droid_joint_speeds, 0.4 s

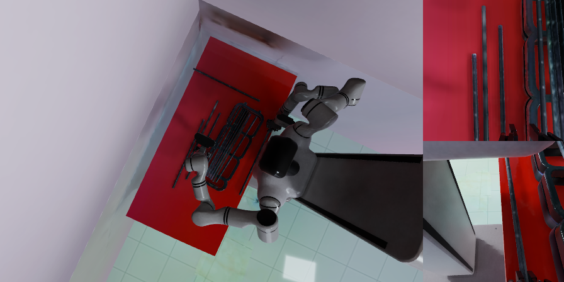R joints -35 80 -109 -128 -108 -70 97, 49 -180 36, 0 52 -85, 100 -1 -1, 11. L joints -60 -94 111 81 110 96 -143, 338 81 109, -1 -20 -98, -100 4 1, 25. Camera 302 68 1326, 2 -4 -100, -91 -42 0

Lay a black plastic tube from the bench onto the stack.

[0.00, 0.01, -0.01, 0.00, -0.01, 0.00, 0.00, 1.00, -0.08, -0.01, 0.01, -0.18, 0.01, -0.03, 0.07, 0.60]
